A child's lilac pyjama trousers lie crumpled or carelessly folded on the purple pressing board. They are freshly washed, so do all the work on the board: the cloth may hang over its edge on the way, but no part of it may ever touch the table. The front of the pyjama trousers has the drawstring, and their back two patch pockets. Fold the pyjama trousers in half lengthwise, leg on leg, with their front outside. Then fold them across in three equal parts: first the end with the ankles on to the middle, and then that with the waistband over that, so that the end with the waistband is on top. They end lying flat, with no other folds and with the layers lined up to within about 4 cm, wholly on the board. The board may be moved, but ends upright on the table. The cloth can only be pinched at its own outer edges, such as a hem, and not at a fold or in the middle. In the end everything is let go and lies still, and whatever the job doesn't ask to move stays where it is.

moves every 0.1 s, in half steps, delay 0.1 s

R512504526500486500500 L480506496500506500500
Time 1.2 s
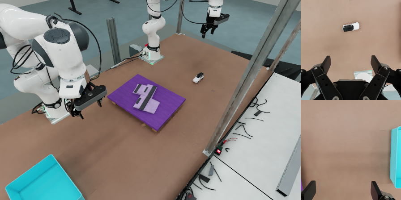C547 R433647364502600502429503430088e340588438 L603651547502600507417506444088e518587628

R523508554500472500500 L461512492498514501500
R528508563500468497500 L455514491498516501500
R532510576500464497495 L443516489498520501493
R530508583499460496495 L434514491496524501493
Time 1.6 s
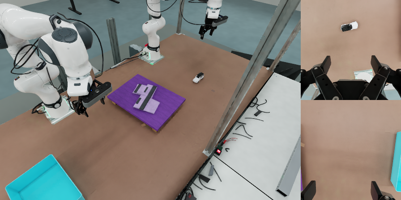C547 R437649370501600503437503422088e341588439 L600653545502600508415506447087e517587628

R521504575499464496500 L439510497496522501494
R520502581499462496500 L435512499494522502500
R521502585500458494500 L431512497494524502500
R518502575500464494500 L439510497493522501500
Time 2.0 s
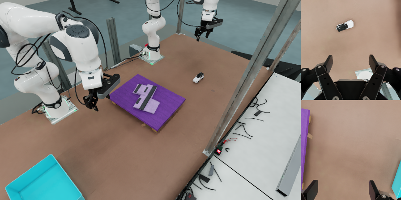C547 R442650381501600503453503412083e340588442 L593655543501600509411505455080e514587630

R523504581500462494500 L435512496493522501493
R524506585500460494500 L431514494493524501493
R522504577502464496500 L436512497494520502493
R524506582502462496493 L434514497494522502500
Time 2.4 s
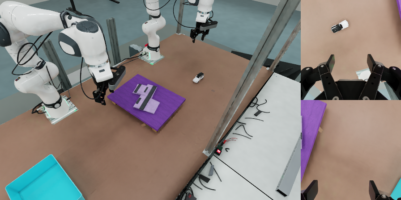C547 R446652391501600503470503405083e340587444 L585658542502600507407504464073e510586633

R525506587502458493493 L432514496494524502500
R521504575502464493493 L441512496493522501500
R522504579502462493500 L438512496493522501493
R523504584500460494500 L434512497493524501493
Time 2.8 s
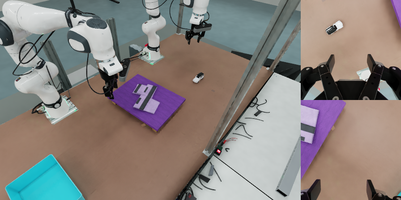C547 R451654402502600503489503401076e340587446 L577661540501600507404503473073e508586635

R521502575502464496500 L439510497494520502494
R523504581502462496500 L436512497494522502500
R526504584502458493500 L432512496494524502500
R524504572502464493500 L441510496493522501500
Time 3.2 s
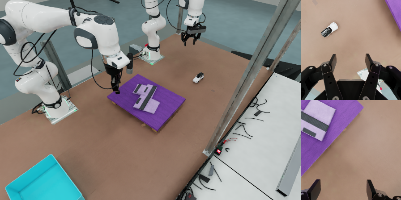C547 R455655413502600503508503400076e340587447 L569663539501600506402502482066e505586637

R526506578503462495493 L436512497493522501493
R527508583502460496493 L434512497493524501493
R526506573502464496493 L441510499494520502494
R530508577502462496500 L438512499494522502500
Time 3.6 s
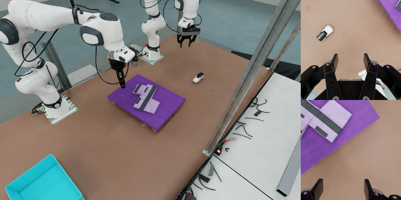C547 R459656424503600504527503404069e341587449 L561666537501600505400501491059e503586639

R536512580502458496500 L435512496494524502500
R534512569502464496500 L442510498493522501500
R538512573502462496500 L438512496493522501493
R540512576502458496500 L435512496491522502493
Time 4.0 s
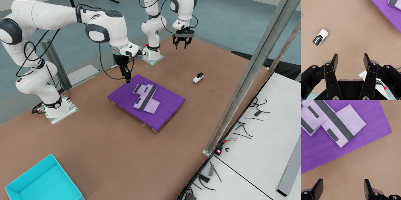C547 R463658435504600504544502410069e342588450 L554668535501600505400501500059e501586641

R538508568502464496500 L442510498491520502494
R539508572502462496494 L441510499493522501500
R542504569500462497494 L442510500494522502500
R541502565500464497494 L443508499494520502500
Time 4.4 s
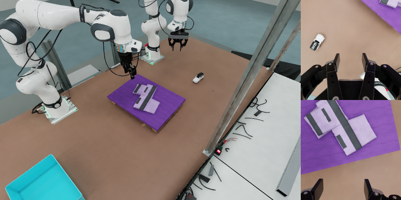C547 R467660446505600505560501420066e344588450 L546671534501600504400500509052e500586642

R535498546500474497500 L456504501494516502500
R533498535500478497500 L463502500493514501493
R531498529499478498500 L467502502493514501493
R529498527499480498500 L467502502493512501494
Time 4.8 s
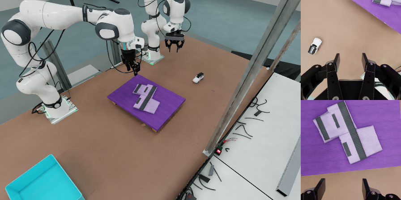C547 R470661454505600507570501429062e347589451 L541673532500600503401500516049e499586643

R528498526497482497500 L469500504494512502500
R525496523497484497500 L470498505494510502500
R524496519497484497500 L473498505494510502500
R523494517496486498500 L474498504494510502500
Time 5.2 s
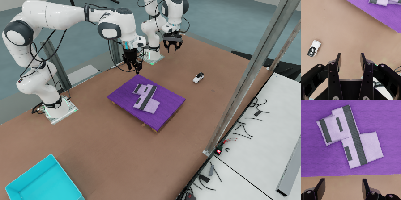C547 R472662458506600507575501434062e349589451 L538674532500600503402500519045e499586643

R523496517497486500500 L474498504494510502500
R523496517499488498500 L476498503494508500500
R521496511499490498500 L480496504494508500500
R518494505499492498500 L484494506494506500500
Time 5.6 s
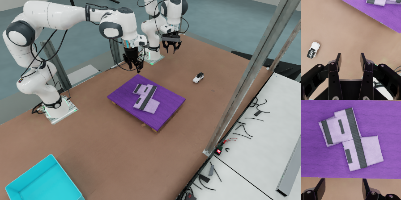C547 R474662460506600507578500438062e350590451 L536674531500600503402499522045e499586644

R515494502497494500500 L488494508496504501500
R515492502 L488494508496504501500
R513494502 L488494508496504501500
R513494502 L490494506496504501500
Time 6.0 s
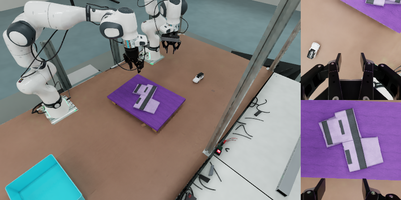C547 R474662461506600507579500439062e350590451 L535674531500600502403500523045e498586644

R510494502 L492494507
R506496500 L497496505
hold
hold
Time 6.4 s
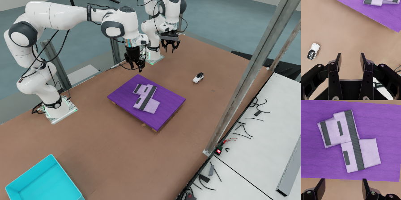C547 R476662461506600506580499440062e352590450 L534673533500600501403500524045e497586646

L502502496
L502502496
L502502496
L502502496
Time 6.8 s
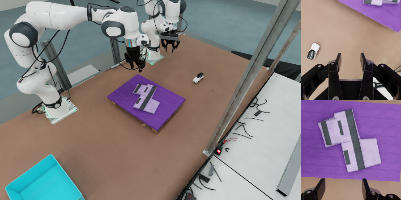C547 R476662461505600506580499440062e352591450 L534673533500600500403500524045e497586647

L502502496
L500502494
L500502494
R502528493500496497493 L489524481499502498500
R504558486503494495493 L475546466499504496500
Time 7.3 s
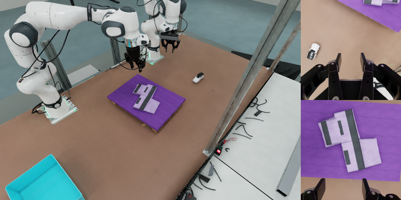C547 R476662461505600506580500440062e352591450 L534673533500600500403500524045e497586646

R508584479503492492493 L466564455499504496500
R508602472503492492495 L461576452500504494500
R508608469506490492500 L459578451501502492500
R506604471506492492500 L463576452501502492500
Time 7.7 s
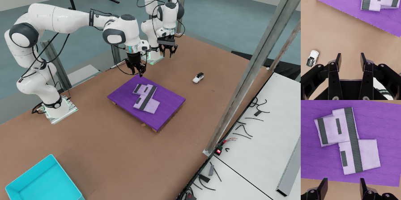C547 R477672459507600507583498445053e353591450 L529682526501600498404501529045e499586642

R505600472508492491500 L466574452501502489500
R505598475509492489500 L470572454501502486500
R504596478509492489500 L470570454501502486500
R505596475509492489492 L469570453499502487500
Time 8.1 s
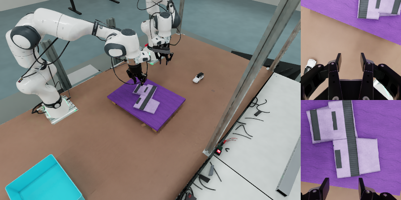C547 R479687455510599508587495450051e355592448 L522693519503600497405504532045e502586634

R505596475509494489492 L468572451499502487500
R505596475509494489492 L469570450499502487500
R506592473508494491500 L467568444499502490500
R508588472506494492500 L464564438499502490500
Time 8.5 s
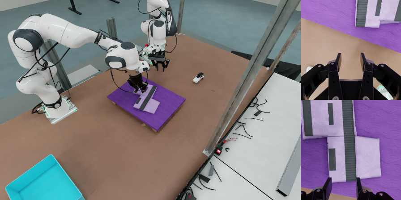C547 R480701451513599511589493456043e359594445 L516704513507600496406508534045e505587625

R509578474506494492500 L466556437501502492500
R507556481506498492500 L475538447499500493500
R507542481505498493500 L478528448
R505530482503500495500 L483520451499500496500
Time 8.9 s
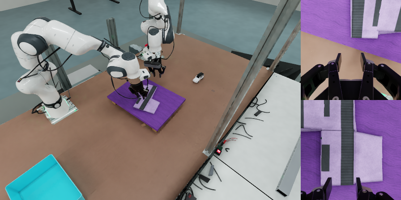C547 R482712449515598512591492460043e363596443 L511713507509600496407510537045e508589616

R505524482 L485514455
R505522482503500495500 L484512458
R507520481 L487512461
R505518482 L490510464
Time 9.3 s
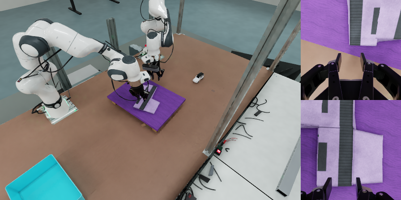C547 R483715447515598513592491462043e365598442 L508716503509600496408509538045e510591610

R507516483 L491508468
R507516483502502496500 L492506470499498496500
R508514485 L492504470
R510514484 L492504470498498494500
